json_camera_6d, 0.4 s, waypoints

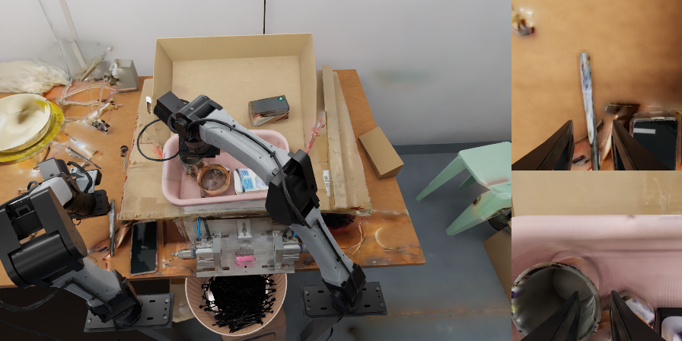R -145 -54 870, -5 17 98, 100 -3 6, 28. L -452 112 922, 1 25 97, 98 -17 4, 35. Camera 910, 0 -57 -82
{"right": {"position": [-0.145, -0.054, 0.870], "rotation": [-0.041, -0.984, 0.173, 0.998, -0.031, 0.055], "gripper": 0.028}, "left": {"position": [-0.452, 0.112, 0.922], "rotation": [-0.176, -0.952, 0.249, 0.984, -0.172, 0.037], "gripper": 0.035}}

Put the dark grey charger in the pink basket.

{"right": {"position": [-0.119, -0.109, 0.840], "rotation": [-0.341, -0.935, 0.097, 0.925, -0.316, 0.213], "gripper": 0.042}, "left": {"position": [-0.452, 0.112, 0.922], "rotation": [-0.176, -0.952, 0.249, 0.984, -0.172, 0.038], "gripper": 0.035}}
